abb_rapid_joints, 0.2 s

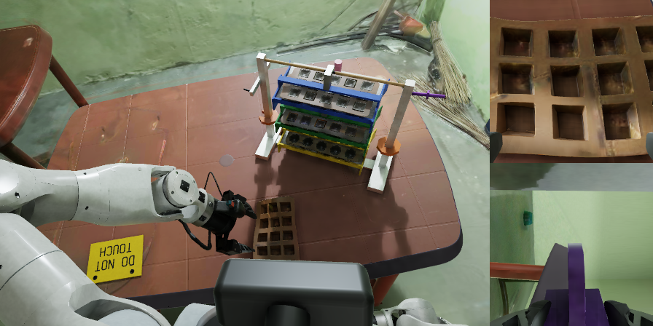R joints 81 39 -142 -93 -104 -33 -55, 108 -7 6, -13 99 -2, -3 2 100, 32. L joints -27 -37 65 -114 -58 3 -24, 315 118 57, 0 -57 -82, -100 0 0, 82. Camera -4 -11 851, 54 17 -82, 9 -99 -14
T_ROB_R: MoveAbsJ [81.1,39.5,-141.8,-93.1,-104.0,-33.4,-55.0], vmax, fine, tool0;
T_ROB_R: g_MoveTo 31.8;
T_ROB_L: MoveAbsJ [-27.4,-37.3,65.5,-114.5,-58.2,3.0,-24.1], vmax, fine, tool0;
T_ROB_L: g_MoveTo 82.2;

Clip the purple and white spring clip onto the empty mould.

T_ROB_R: MoveAbsJ [82.1,41.3,-143.3,-92.0,-104.1,-33.5,-55.8], vmax, fine, tool0;
T_ROB_R: g_MoveTo 0.0;
T_ROB_L: g_MoveTo 82.4;
